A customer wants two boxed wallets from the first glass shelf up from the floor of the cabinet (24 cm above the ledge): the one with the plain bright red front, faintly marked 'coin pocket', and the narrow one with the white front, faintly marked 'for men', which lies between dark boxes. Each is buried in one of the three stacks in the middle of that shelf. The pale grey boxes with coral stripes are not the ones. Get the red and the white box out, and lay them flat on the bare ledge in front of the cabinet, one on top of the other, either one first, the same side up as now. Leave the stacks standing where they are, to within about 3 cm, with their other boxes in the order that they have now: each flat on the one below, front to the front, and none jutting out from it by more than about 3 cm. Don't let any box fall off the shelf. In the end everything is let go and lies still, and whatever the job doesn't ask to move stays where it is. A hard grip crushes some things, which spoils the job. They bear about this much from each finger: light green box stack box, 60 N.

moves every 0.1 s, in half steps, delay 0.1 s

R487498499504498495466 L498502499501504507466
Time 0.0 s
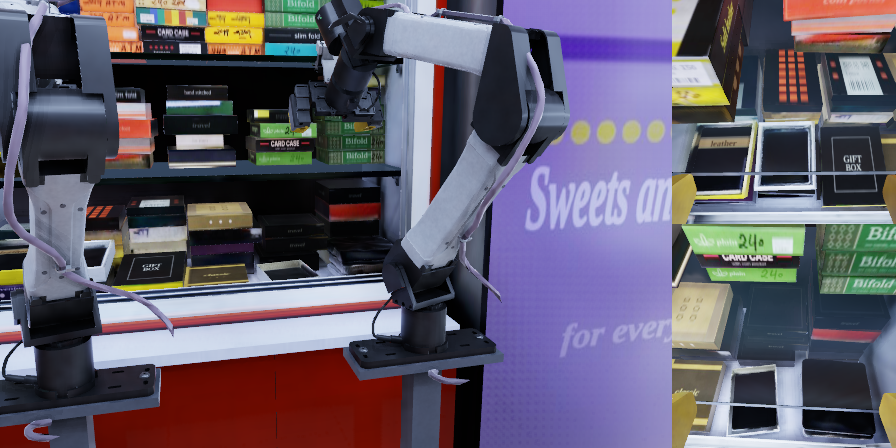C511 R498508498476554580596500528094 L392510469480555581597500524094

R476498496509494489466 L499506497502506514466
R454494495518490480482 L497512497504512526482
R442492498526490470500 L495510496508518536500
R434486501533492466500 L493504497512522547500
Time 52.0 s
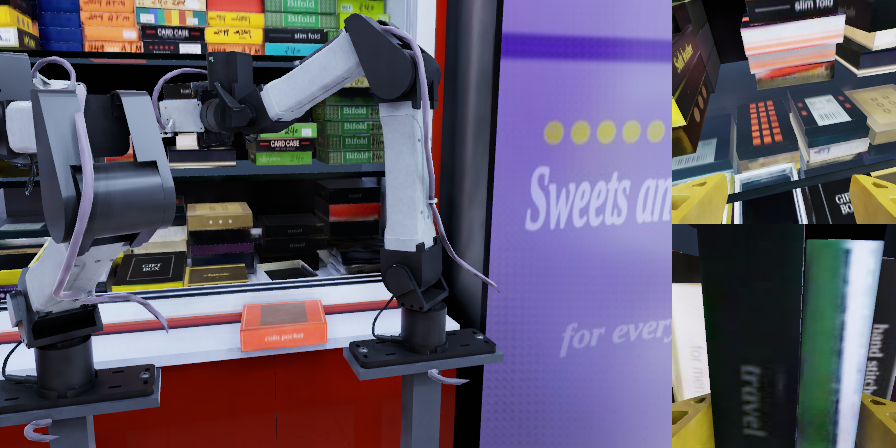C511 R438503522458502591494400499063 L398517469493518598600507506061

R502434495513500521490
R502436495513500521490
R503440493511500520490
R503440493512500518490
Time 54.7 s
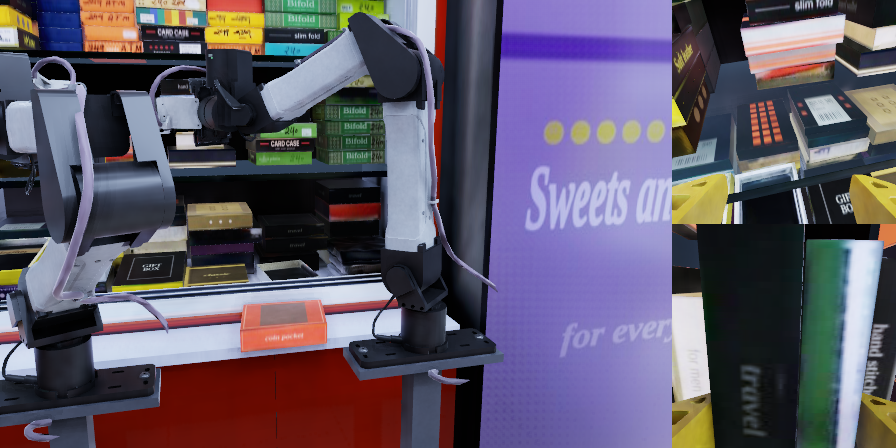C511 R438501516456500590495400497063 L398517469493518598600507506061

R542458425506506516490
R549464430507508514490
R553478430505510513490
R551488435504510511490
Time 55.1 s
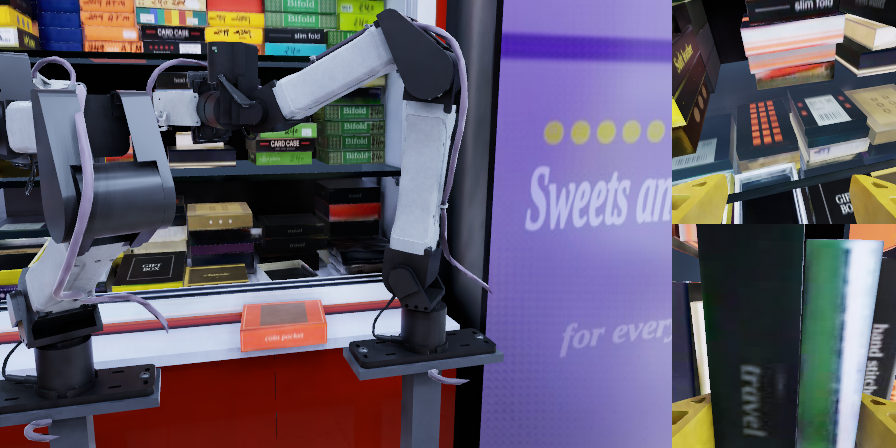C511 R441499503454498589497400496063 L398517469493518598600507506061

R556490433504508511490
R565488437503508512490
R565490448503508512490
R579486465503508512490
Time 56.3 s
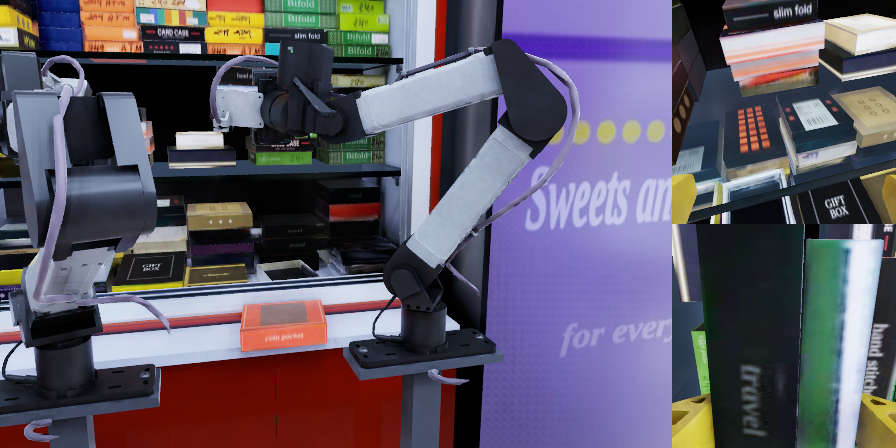C511 R471498491461492592502400493063 L403516471499517599600508500094

R570522505497496497490 L538484532510494498500
R567524506496494498490 L534486537510488498500
R561524505496494498490 L530490540508486497500
R560524503496494500490 L530496546506480496500
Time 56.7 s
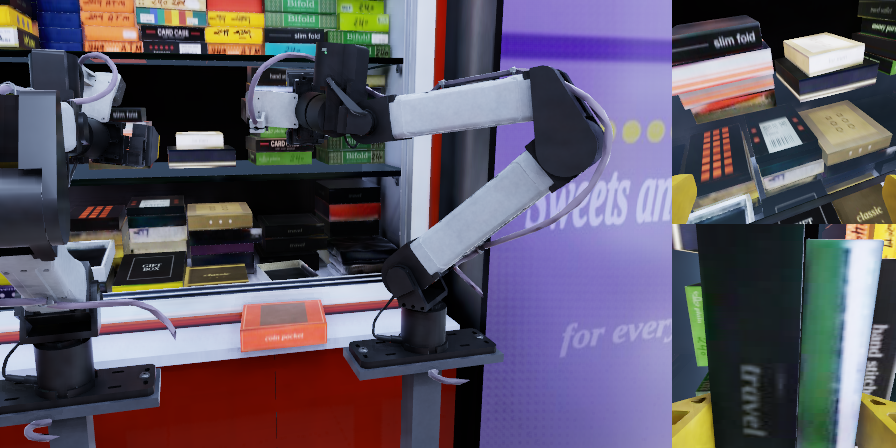C511 R485498493463492593501400492063 L416513476507513599599508492094

R556522501496492500490 L527498552506474496500
R546526501494490499490 L523494546505474498500
R533524499494490499490 L523488547508472497500
R515522496496486500490 L521478551511468496500
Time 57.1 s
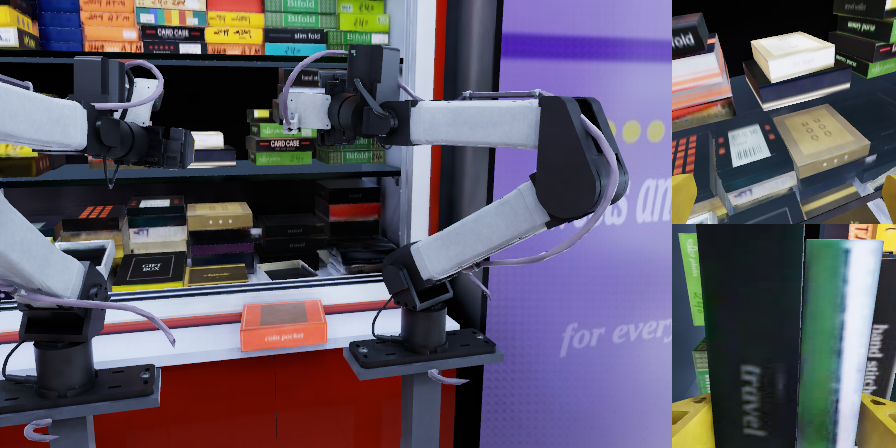C511 R497499495466492594501400492063 L426516483506516599599509493094

R504520495495486502490 L517472545512472497500
R498518495497488503490 L516470553515474496500
R494512495498492505490 L512470560515474496500
R494508493499494506490 L509472574513476495500
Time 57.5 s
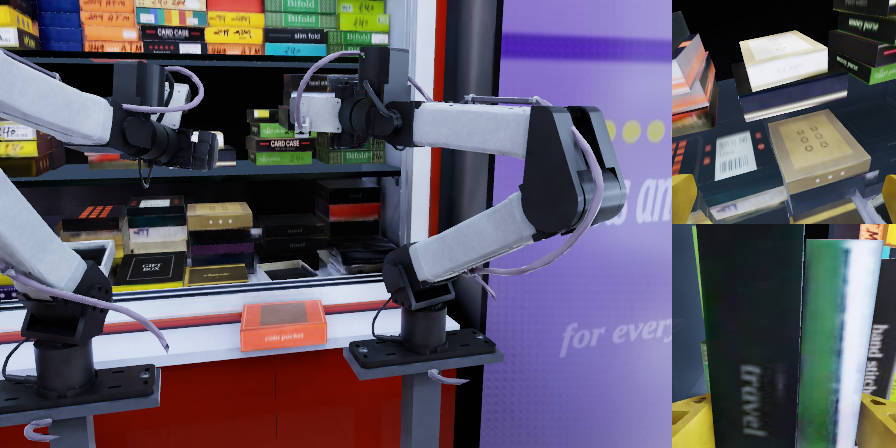C511 R499501495463495593499400494063 L433516492498516599599511500094

R498504495499496506490 L507476573511480494500
R500502496501498507490 L493474550512482492500
R500502496501498507490 L489476543512486492500
R502500496501500507490 L487480538510490493500
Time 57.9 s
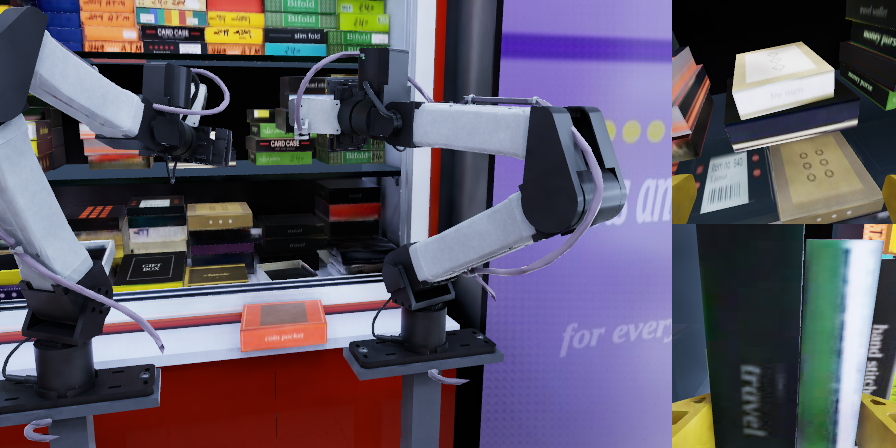C511 R498502495461496592498400495063 L435515502492514599599511506094

R502500496501500507490 L491486540507492494500
R502500496501500507490 L488492536506492496500
R503500497501500507490 L486494531504494495500
R503500497501500507490 L488494527504496495500
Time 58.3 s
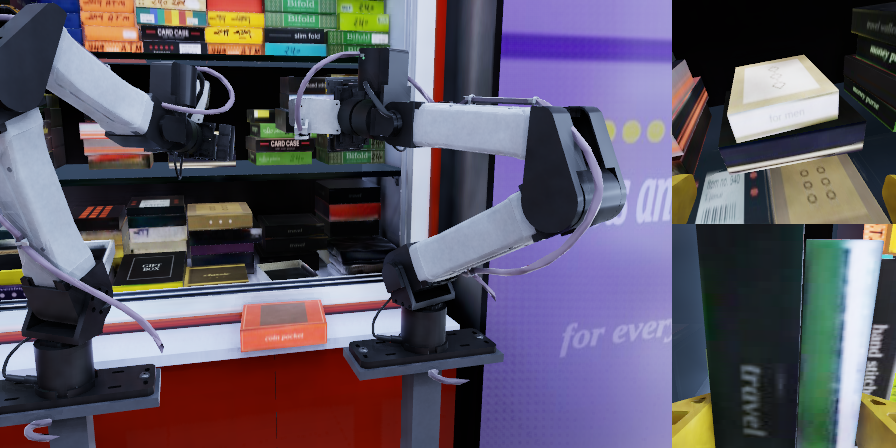C511 R498502495461496592499400495063 L436514508490513599599510508094

R502498496501500507490 L489494526504496495500
R501498498502500505490 L492494523504496495500
L494496524504498495500
L492498523504498495500
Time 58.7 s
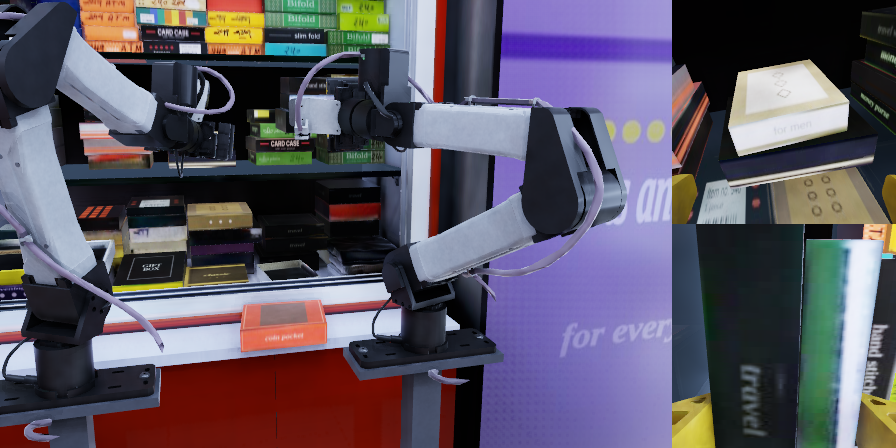C511 R499502495461496592499400495063 L435514511489512599599510510094

L492498518
L492498512
R501496498 L494498508
R502492496504500506490 L494496508
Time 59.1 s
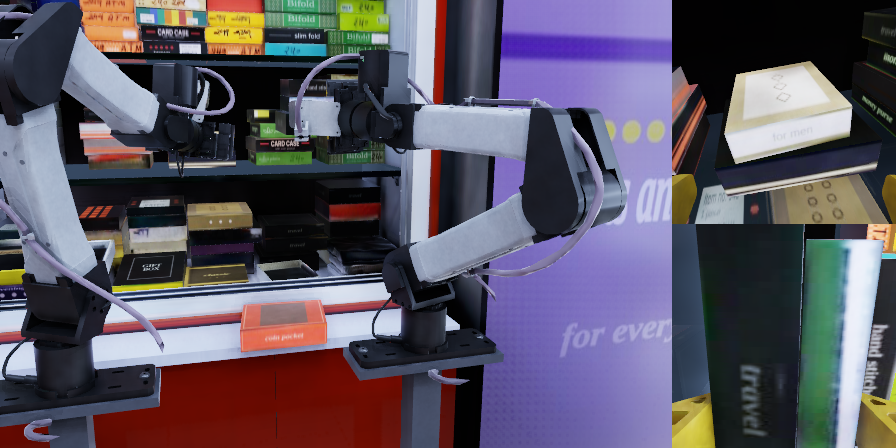C511 R499503495461497592499400496063 L435514512490512599599510509094

R502488496504500506490 L492498507
R503488499505500504490 L492498507
R503490499 L492500507
R500490500 L493500506
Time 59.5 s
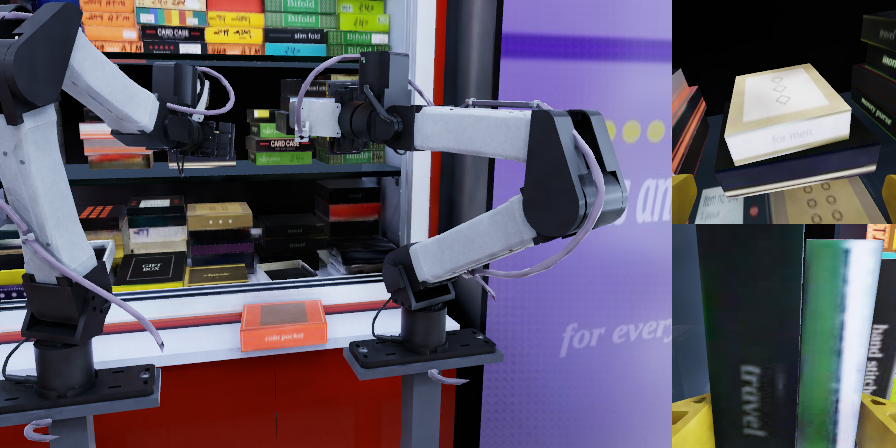C511 R499503495461496592500400496063 L435513512490512599599509509094

R501490498 L493500506
R501490498 L493500506
R500490500 L493500506
R500490500 L493500506
R500490500 L493500506
R501490498 L496502505
R501490498 L497500503
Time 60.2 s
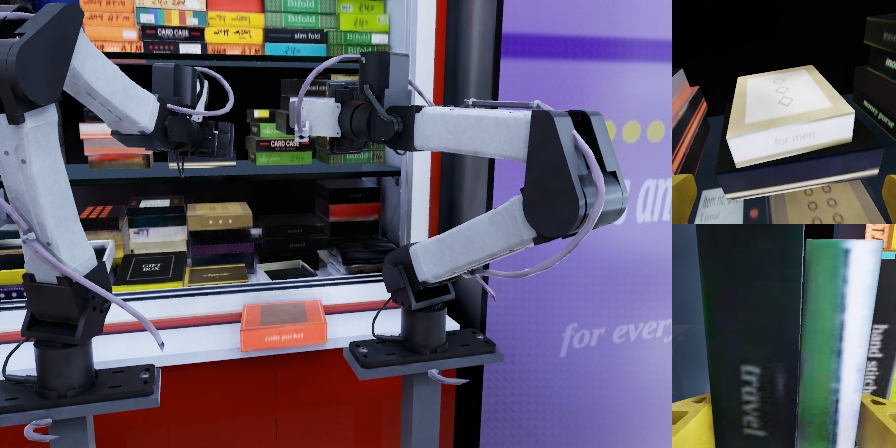C511 R499503495461496592500400496063 L434513513489511599599508510094

R500490500
R500490500
R500490500
R501490498
R501490498
R501490498
R500490500
R500490500
R500490500
R503490499
R503490499
R501492498
R500492500
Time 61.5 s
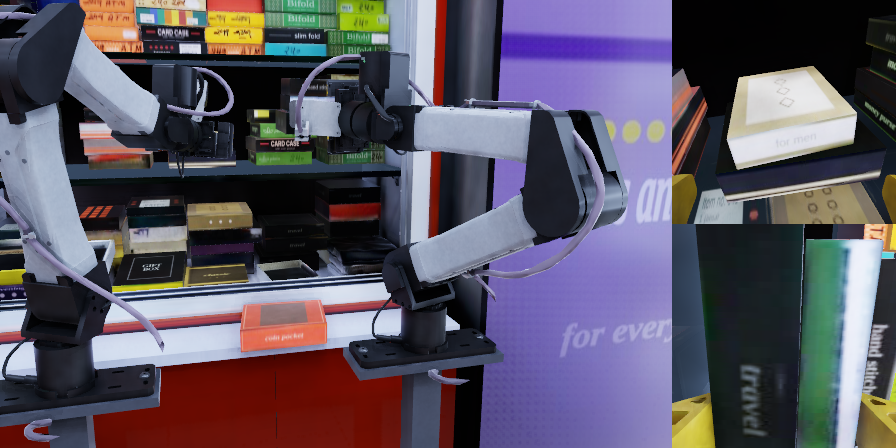C511 R499502495461496592501400496063 L434513513489511599599508510094

R500492500
R500494500 L499500506499500497500
R501494498 L499500513498500495500
R501494498 L498502523496498489500
R500494500 L500506529494496489500
R500494500 L501512531492496488500
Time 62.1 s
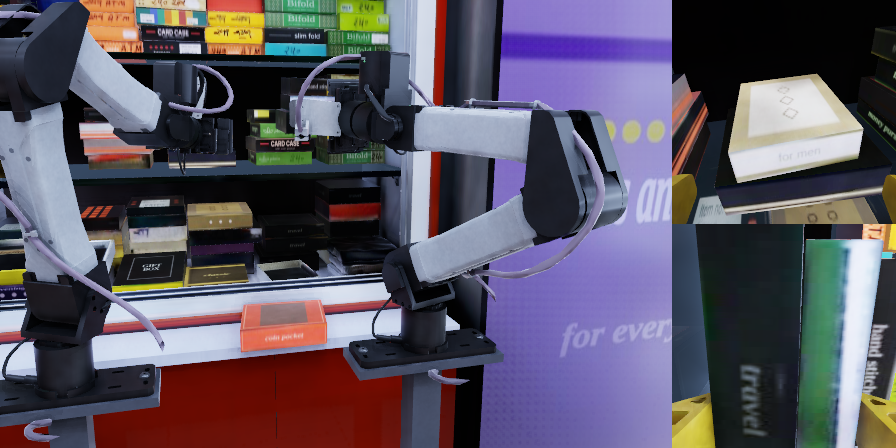C511 R499502495461495592501400495063 L433512516488510599599504512094

R500494500 L502518529491496490500
R500494500 L502520525492498494500
R500494500 L504520521492498499500
R500494500 L503518517492500499500
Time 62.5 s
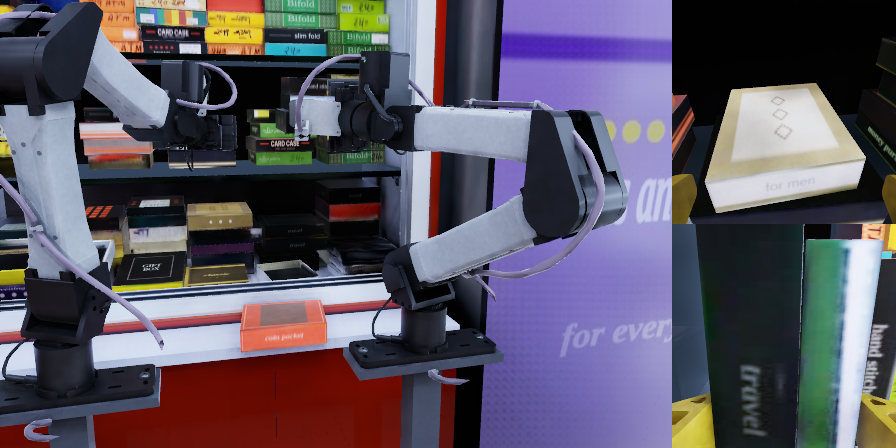C511 R499502494461495592501400495063 L434512521487511599599499513094

R501496498 L504516515493500501500
R501496498 L502516514493498501500
L500516515493496501500
L497516516493492501500
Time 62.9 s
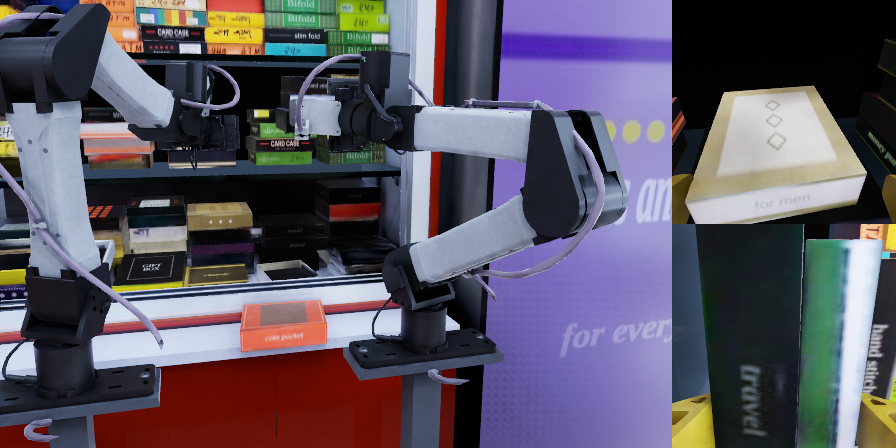C511 R499502494461495592501400495063 L435512525487512598599498513094

L493516515493488501500
L494518508495490502500
L493518506493490501500
L494518508495488502500
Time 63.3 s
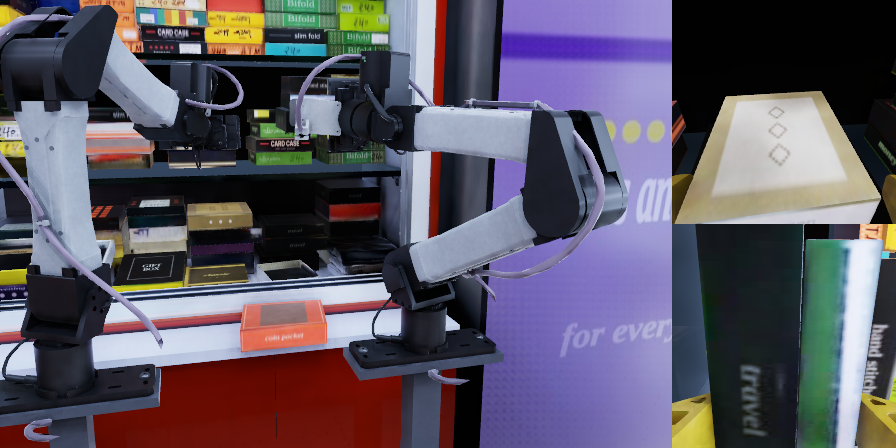C511 R499502494461495592501400495063 L434512527483512598599498517094

L496514509495488502500
L494514508495488502500
L495512502495490502500
L498512499495494502500
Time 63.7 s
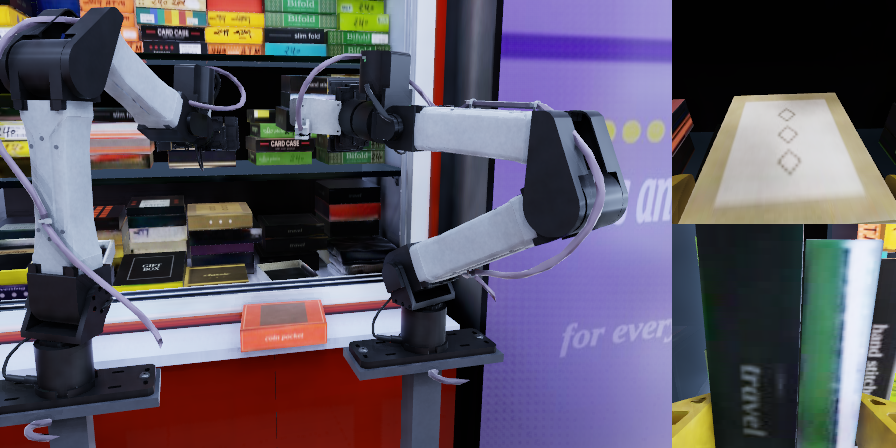C511 R499502494461494592501400494063 L432513529478512597597498522094

L500514496495496502500
L502514496495496502500
L503514497495498502500
L503514497494498504500
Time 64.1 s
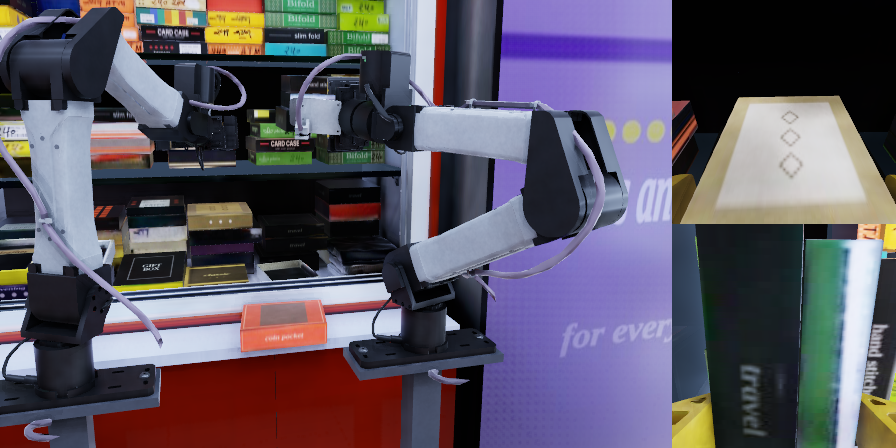C511 R499502494461494592501400494063 L432513529477512597597498524094

L503514497494498504500
L503514497494498504500
L503514497494498504500
L503514497494498504500
L503514497495498502500
L503514497493498501500
L503514497495500502500
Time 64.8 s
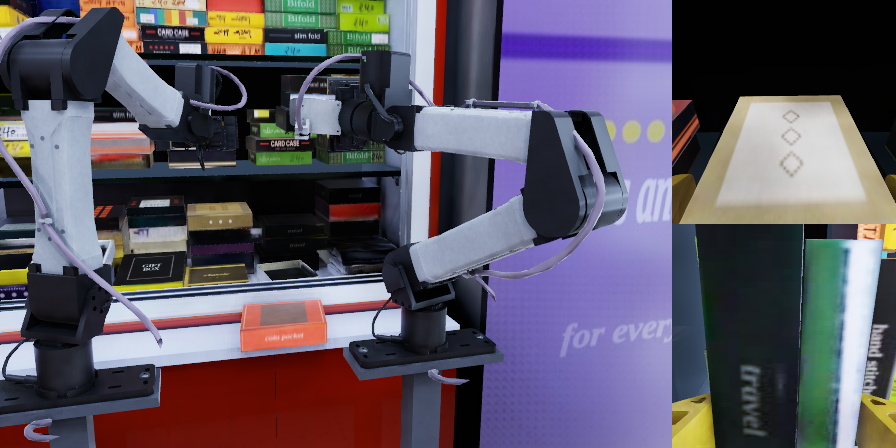C511 R499502494461494592501400494063 L432513529476512596597498525094

L503512497
L505512498
L505512498
L505512498
L503512499
L503512499
L505510498
L503510497
L503510497
L503510497
L503510497
L503510499
L503512499
L504514500
L504516500497502503500
L504520500
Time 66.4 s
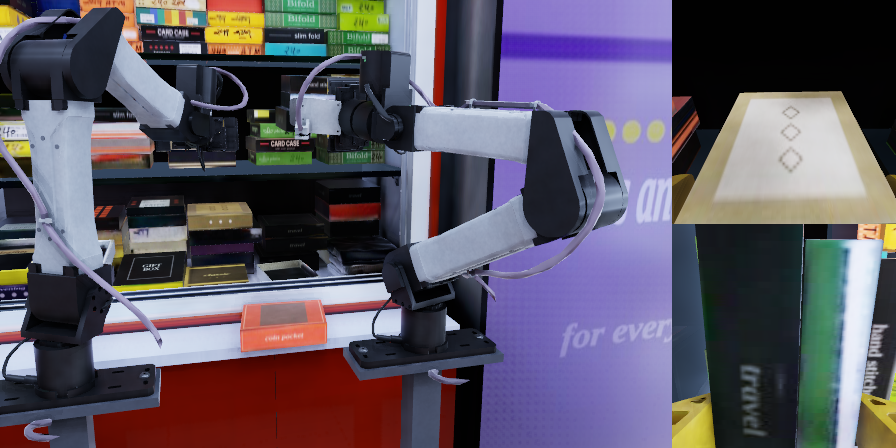C511 R499502494461494592501400494063 L432513529475513596597499525094

L503518499
L503516499
L503514497497500503482
L503514497497500503482
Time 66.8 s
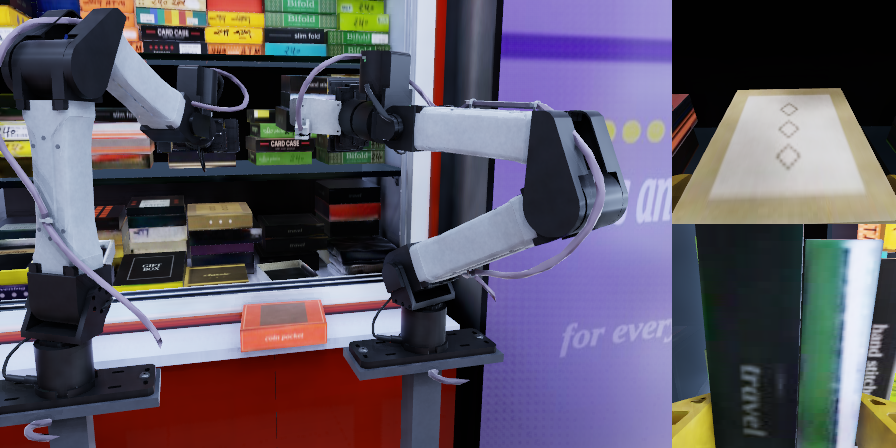C511 R499502494461494592501400494063 L432514529476514596597499525090

L502514496497500503489
L501514498497502503490
L501514498497502503490
L502510496498502504490
L502504496
L503494488503502503490
L506484483506502505490
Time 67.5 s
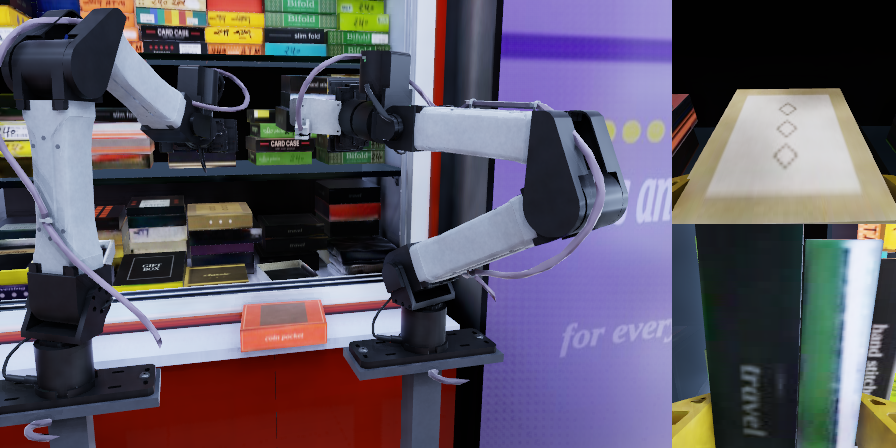C511 R499502494461494592501400494063 L432514529475513596597499525086

L511480455506504505490
L517476429509506504490
L520476406507508503490
L517478403505506502490
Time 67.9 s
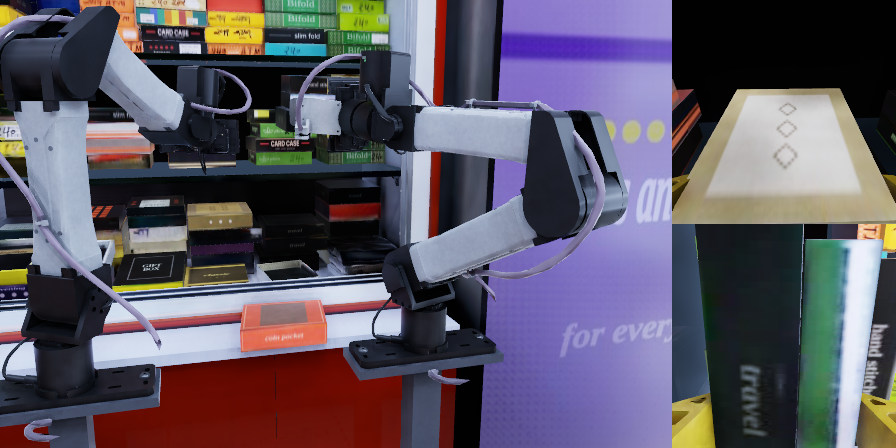C511 R499502494461494592501400494063 L435514523477512597597501523086

L511478413505504502490
L509480412506504501490
L508482409506504501490
L506486413506504501490
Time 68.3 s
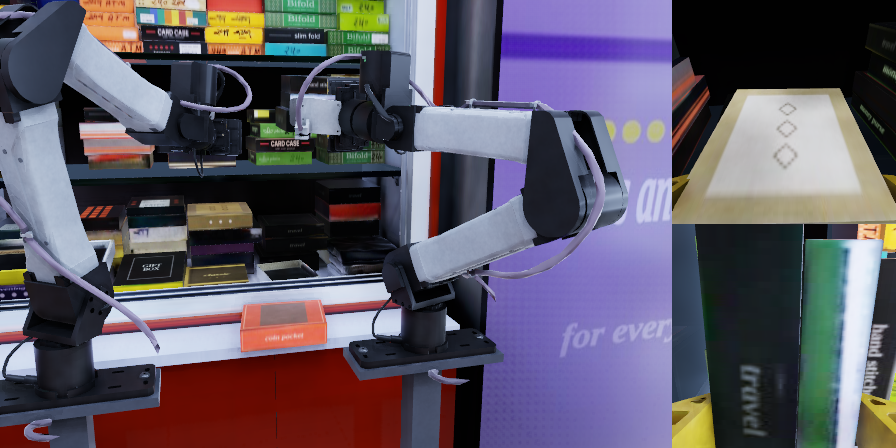C511 R499502494461494592501400494063 L438513509481512598598502519086

L508486414504504500490
L509490412504504500490
L511496413503504499490
L511500413503506499490
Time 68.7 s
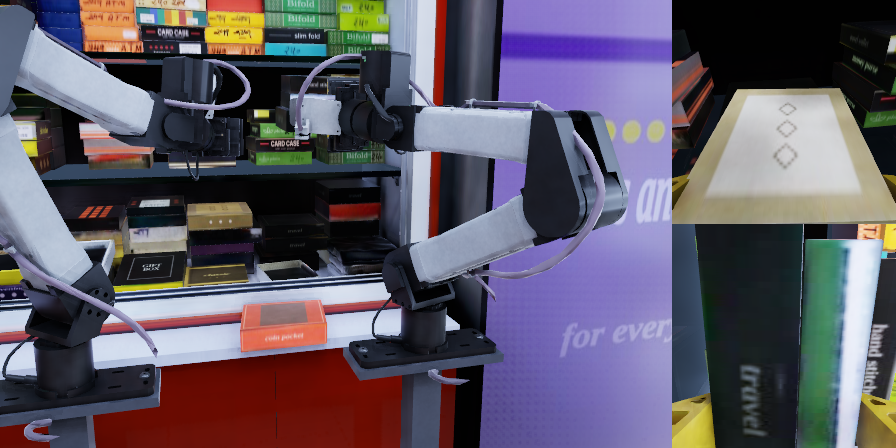C511 R499502494461494592501400494063 L442512496486510599599502514086

L511504413500506500490
L511508413498506499490
L511510413498506499490
L508516414498506499490
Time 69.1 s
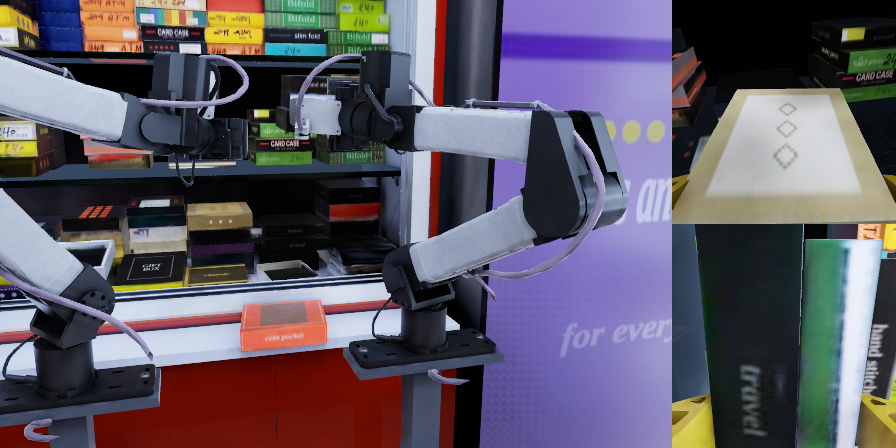C511 R499502494461494592501400494063 L447512482494510599600503506086

L505520415496504498490
L507526416496504498490
L508530418496502500490
L505534430497500501490
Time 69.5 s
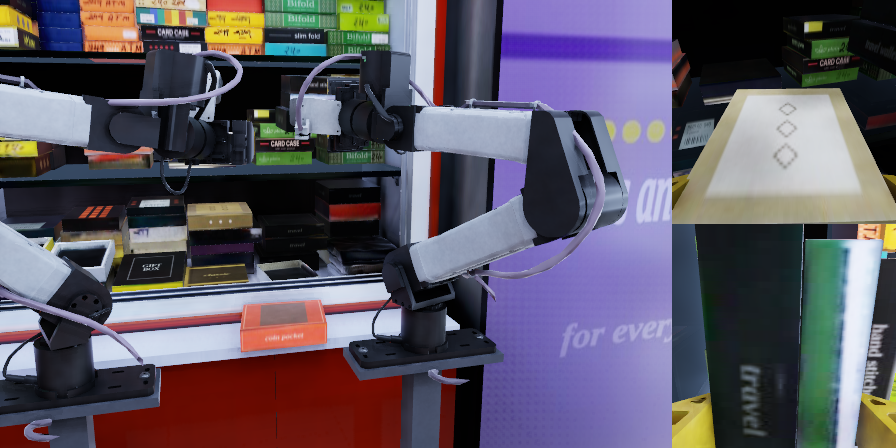C511 R499502494461494592501400494063 L453513467503510599600502496086

L507548444497496501490
L509562456497494501490
L512564464498494499490
L518568471499496497490
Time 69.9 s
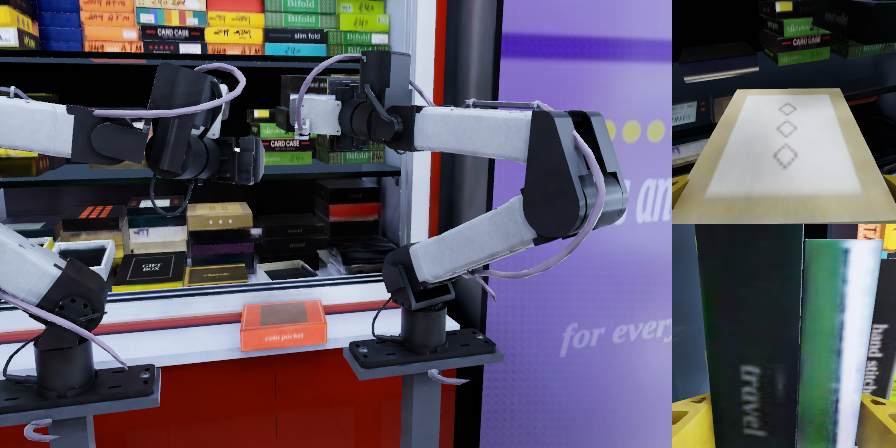C511 R499502494461494592501400494063 L458519457509512599599502490086

L520570474502496496490
L524570476501498494490
R492500499 L529564478502498490490
R482500496 L533560480504496486490
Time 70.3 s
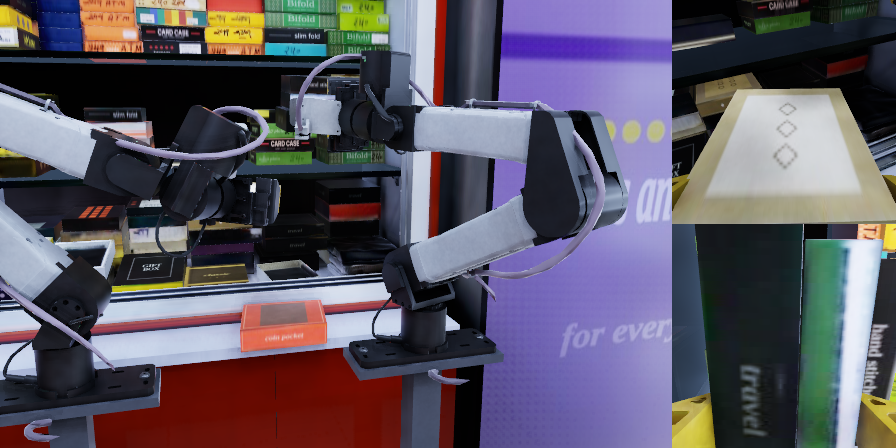C511 R499502494461494592501400494063 L465532452512515598599508487086

R474500495 L532560482505494485490
R459496493 L533558486506492483490
R449498492500504500490 L534554489505488480490
R444498493502506501490 L535554491507486479490
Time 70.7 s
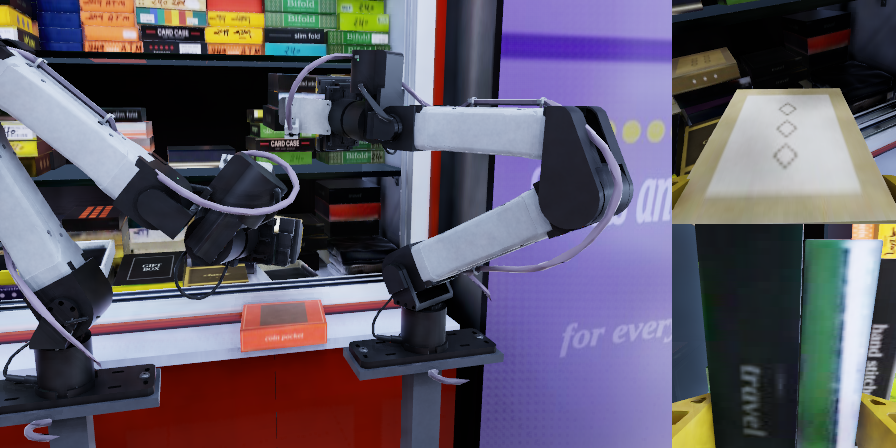C511 R492502492457494590502400494063 L473545449513516598598510485086

R442494492503510503490 L531548494507486479490
R442486492504514506490 L531538499509486475490
R444482493504514506490 L526528501509486475490
R444476493506514507490 L515524500510486478490
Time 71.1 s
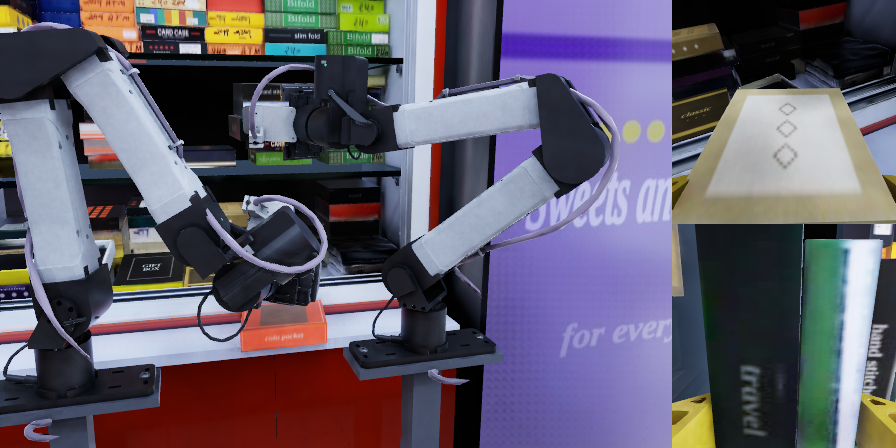C511 R478505489454497589499400496063 L479557447510516598599510488086

R446464493506514511490 L505522502511488481490
R445454491507512514490 L497520503511488485490
R438452492507510514490 L491514505509490489490
R434456495507510514490 L491506505510490491490
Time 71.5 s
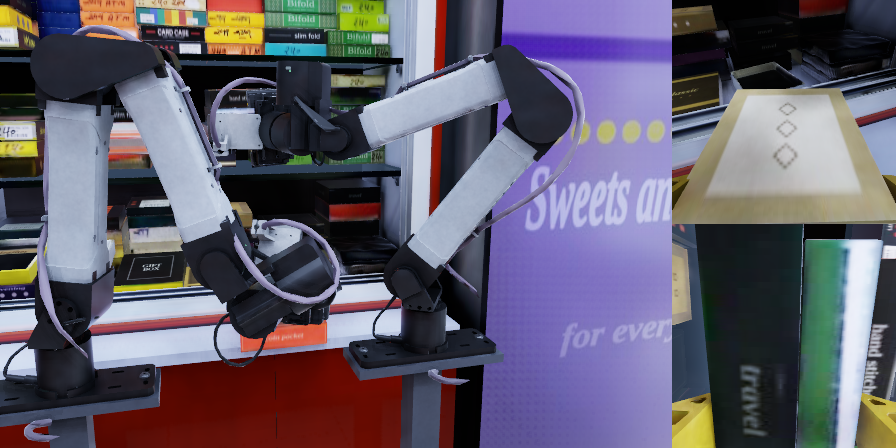C511 R466507486455497589497400495063 L482564447508515598599505491086

R440462497504508511490 L492496503510492491490
R438468512502506510490 L491490505510492493490
R436470526503506508490 L489486504509492495490
R441472548503506508490 L489484504511494496490
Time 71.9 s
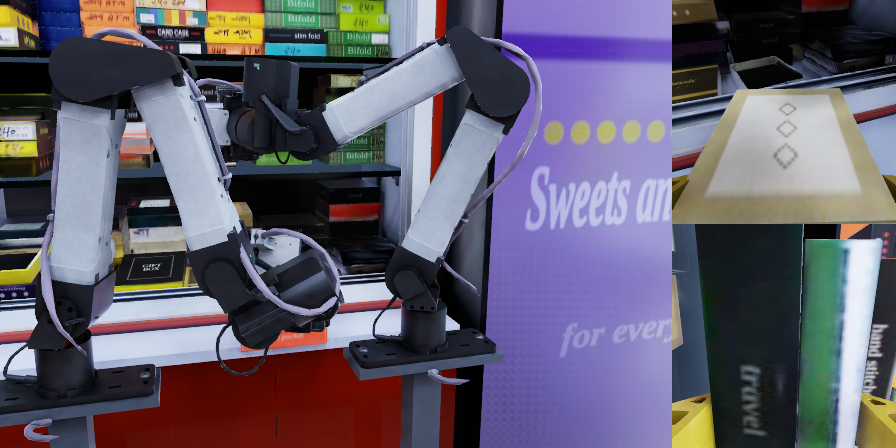C511 R454504486457494590500400493063 L482567447508515599600501492086

R450478563502504505490 L489486504510494498490
R466482581 L485488504510494502490
R469480585 L480490504508494506490
R466482581499494506490 L480492504510494507490
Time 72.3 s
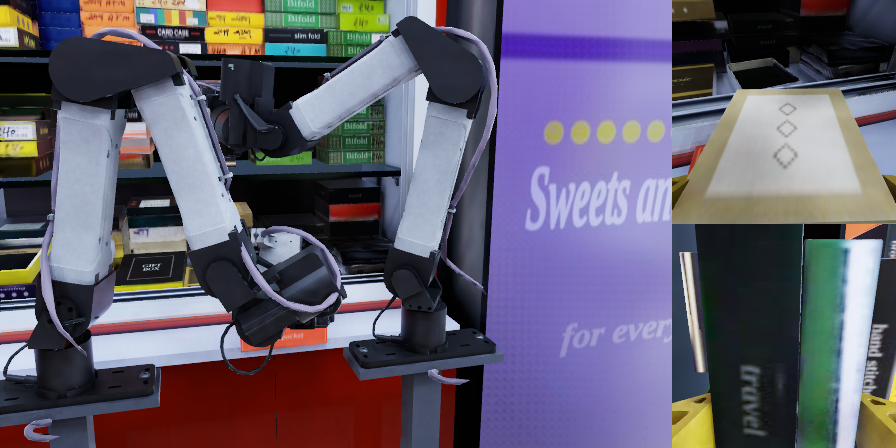C511 R448504497461493592500400493063 L483566447508515599600497492086

R463486573499492506490 L480492504510494507490
R468488547498490505490 L479492504510492507490
R469490539498490504490 L477492503509492509490
R470488537498492504490 L479492504509492509490
